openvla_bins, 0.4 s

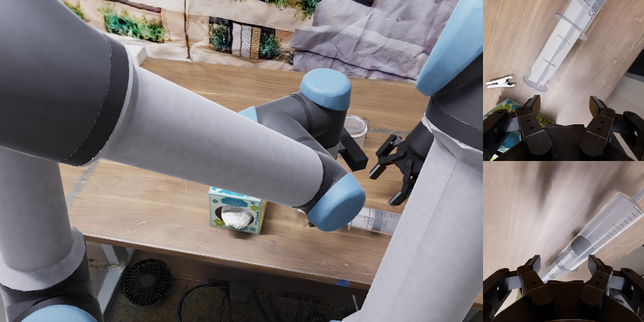R 305 56 836, -47 72 51, 29 67 -68, 70. L 131 93 796, 1 71 71, 30 67 -68, 70. Camera 713, -1 -71 -70

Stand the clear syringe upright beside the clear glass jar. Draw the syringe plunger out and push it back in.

133 136 120 128 150 150 210 127 119 137 128 151 150 210
